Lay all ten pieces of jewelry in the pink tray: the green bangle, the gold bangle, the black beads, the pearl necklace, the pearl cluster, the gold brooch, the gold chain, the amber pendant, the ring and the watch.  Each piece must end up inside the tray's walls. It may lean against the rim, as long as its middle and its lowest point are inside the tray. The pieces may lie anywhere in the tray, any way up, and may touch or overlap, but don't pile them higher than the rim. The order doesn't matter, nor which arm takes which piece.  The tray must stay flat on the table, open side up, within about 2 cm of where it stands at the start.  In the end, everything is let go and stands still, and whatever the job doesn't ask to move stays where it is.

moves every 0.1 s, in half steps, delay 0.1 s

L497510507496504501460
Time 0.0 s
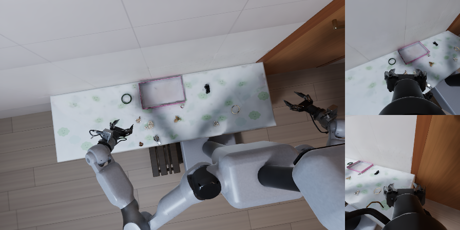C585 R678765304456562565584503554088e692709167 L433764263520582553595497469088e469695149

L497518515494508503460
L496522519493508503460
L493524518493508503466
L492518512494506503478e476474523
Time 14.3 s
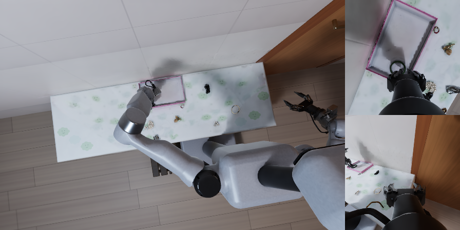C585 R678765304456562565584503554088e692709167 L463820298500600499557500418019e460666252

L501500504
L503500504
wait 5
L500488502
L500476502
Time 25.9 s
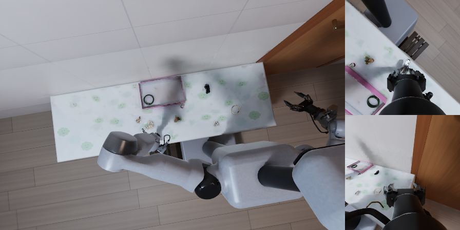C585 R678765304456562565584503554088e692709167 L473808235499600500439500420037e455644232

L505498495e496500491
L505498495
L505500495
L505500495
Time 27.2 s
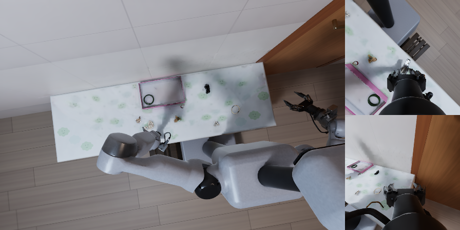C585 R678765304456562565584503554088e692709167 L474807238500600499443500418037e455643231

L496496531502494502500
L496496533500492500500
L497496537502492500500
L495496538502492502500
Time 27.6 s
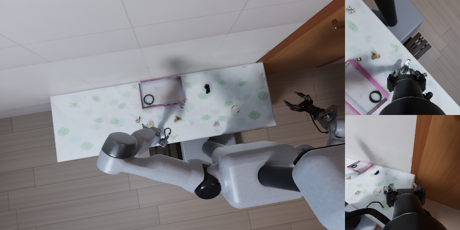C585 R678765304456562565584503554088e692709167 L475806243500600499447500415037e455642231

L497496537502492502500
L497496537502494502500
L496496533500494500500
L496498523
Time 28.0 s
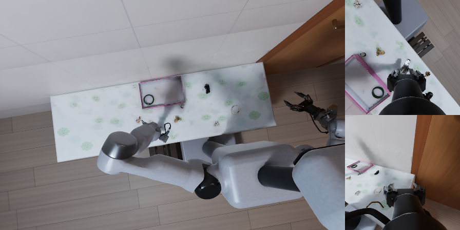C585 R678765304456562565584503554088e692709167 L475805249500600500451500413037e455643231

L495498527500494502500
L498500529500492502500
L495500538502494502500e495508497
L494500534502492502500e495510497
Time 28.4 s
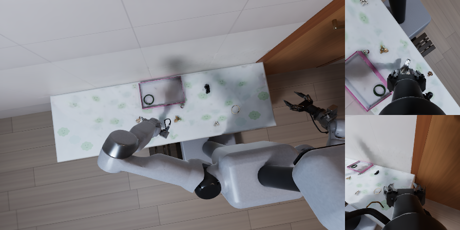C585 R678765304456562565584503554088e692709167 L475805254500600499455500411037e455643232

L497500535502490500500
L497500535500492500500
L495500536500494502500
L497500527
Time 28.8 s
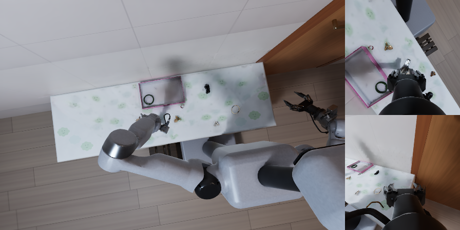C585 R678765304456562565584503554088e692709167 L475805260500600500460500408037e455645232

L497500525500494502500
L496500529500492500500
L495498536502492502500
L495500536502492502500
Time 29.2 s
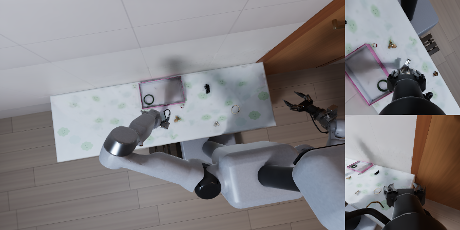C585 R678765304456562565584503554088e692709167 L475805265500600500464500407037e455646235

L497500535500492500500
L497500535500492500500
L497500535502494502500
L497500525
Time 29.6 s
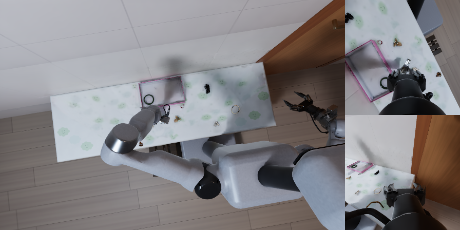C585 R678765304456562565584503554088e692709167 L476805271500600500469500405037e456647237

L497500525500494502500
L496500529500492502500e499510506
L495500538500492502500e499512506
L497500535502490500500
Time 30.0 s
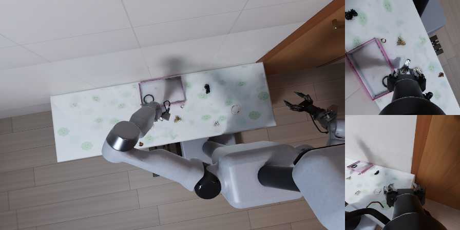C585 R678765304456562565584503554088e692709167 L476805275500600499473499404037e457648239

L497500535502492500500
L497500535500492502500
L497500537500492502500
L497500527
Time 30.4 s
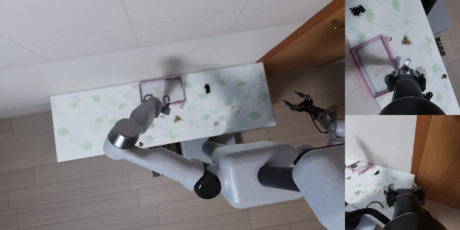C585 R678765304456562565584503554088e692709167 L476805282500600500479500402037e457650241

L495500525500494502500
L498500529500492500500
L497498537502492502500
L497498535502492502500
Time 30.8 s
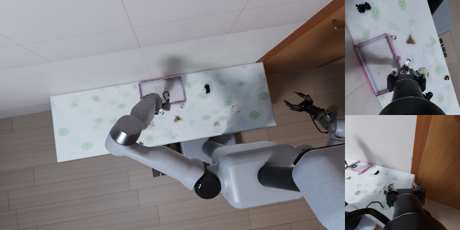C585 R678765304456562565584503554088e692709167 L476805286500600500484500401037e458651244

L499500535500492500500
L497500535500492500500
L497500535502494502500
L497500525
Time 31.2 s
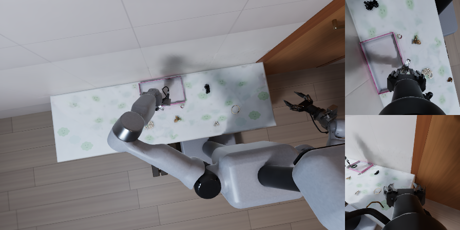C585 R678765304456562565584503554088e692709167 L476805293500600500489500401037e460652247

L497504525500494502500
L498508529500490500500
L497508535500492500500
L496510533500492502500
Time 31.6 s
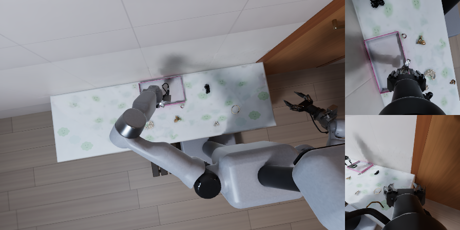C585 R678765304456562565584503554088e692709167 L477806297500600499494500400037e461654250

L499510535502492502500
L498510531502492500500
L496508531500492500500
L496504523
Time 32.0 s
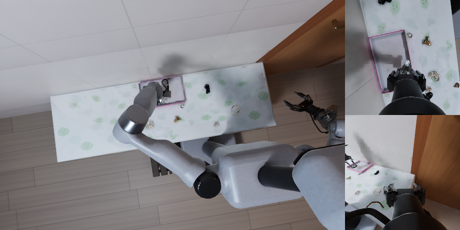C585 R678765304456562565584503554088e692709167 L477808303500600500499500400037e463657254

L499510515
L499518506502496502500
L499520504
L499518506
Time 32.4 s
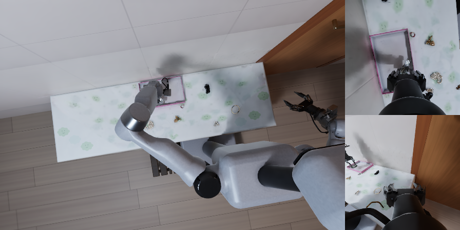C585 R678765304456562565584503554088e692709167 L477811304500600500501500400037e464659256

L498516509
L500514508500498500500
L499512506
L499510506e498514498
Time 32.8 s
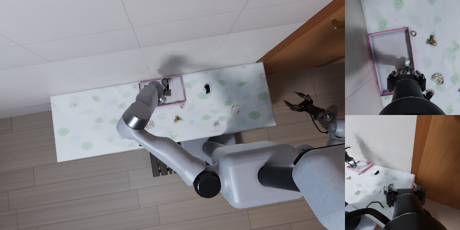C585 R678765304456562565584503554088e692709167 L477814304500600499502499400037e464662257

L497510507e496514499
L497510507502496500500
L497510505
L497510505
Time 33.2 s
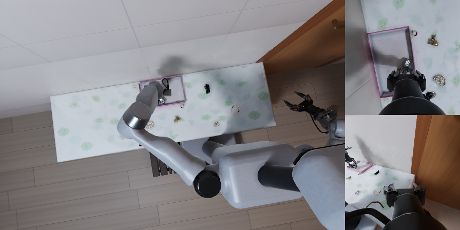C585 R678765304456562565584503554088e692709167 L477816305500600500503500400037e464664257

L495510507
L498508509
L500508508
L499510506500498500500
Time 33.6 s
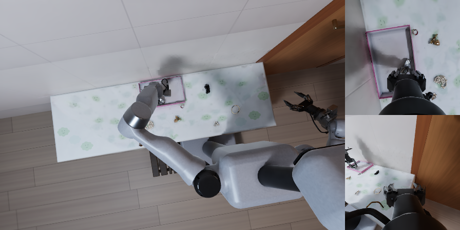C585 R678765304456562565584503554088e692709167 L476818305500600500503500400037e464666258

L499508506
L499506506500498502514
L499506506502498502512
L499504506502500500508
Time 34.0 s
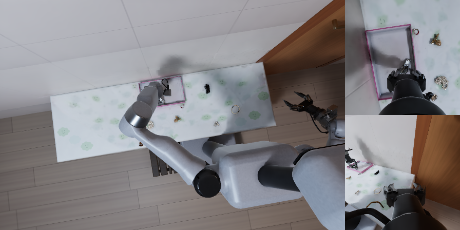C585 R678765304456562565584503554088e692709167 L477819305500600500504500400043e465667258

hold
L496500503
hold
hold
